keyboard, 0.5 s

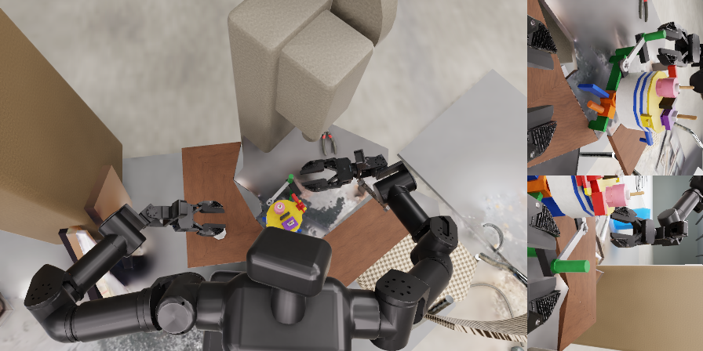R 151 1174 393, -98 17 -12, -12 0 99, 31. L -129 1188 253, 86 51 9, 11 -1 -99, 40. Camera 1302, 1 95 32, 100 -1 0

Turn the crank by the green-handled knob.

R> x2 L> d6 r40 w6 e3 j3 z15
